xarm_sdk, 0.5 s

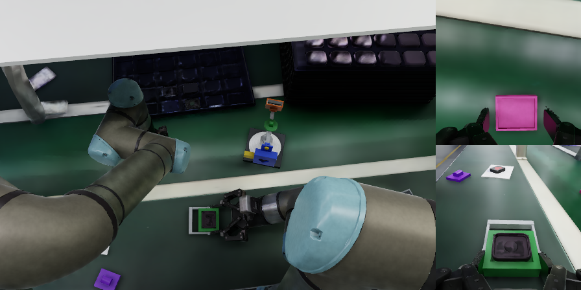R 320 -17 17, 8 81 -59, 100 -9 1, 67. L 560 165 19, 0 0 -100, -16 99 0, 70. Camera 72 2 1024, 43 -5 -90, -11 -99 0
right.set_servo_cartesian([319.7, -17.3, 16.8, 179.3, -54.0, 85.5])
right.set_gripper_position(650)
left.set_servo_cartesian([559.6, 164.8, 19.3, -179.8, 0.0, -170.6])
left.set_gripper_position(682)

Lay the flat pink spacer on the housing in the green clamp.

right.set_servo_cartesian([319.6, -17.3, 16.9, 179.3, -54.1, 85.4])
right.set_gripper_position(563)
left.set_servo_cartesian([559.0, 165.4, 12.6, -180.0, -0.1, -170.5])
left.set_gripper_position(679)
